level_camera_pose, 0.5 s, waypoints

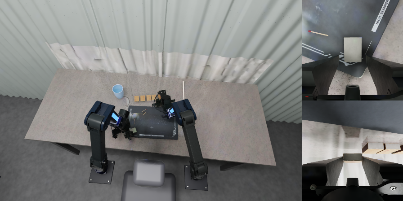R 73 1121 628, -20 59 79, -97 -2 -23, 36. L -148 1126 376, 25 97 9, 34 0 -94, 50. Camera 1161, 0 88 48, 100 0 0
R518780407480559579403498477036 L463781344525597509534500406050

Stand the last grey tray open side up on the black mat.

R518784410491558581401498490026 L463781344525597509534500406051
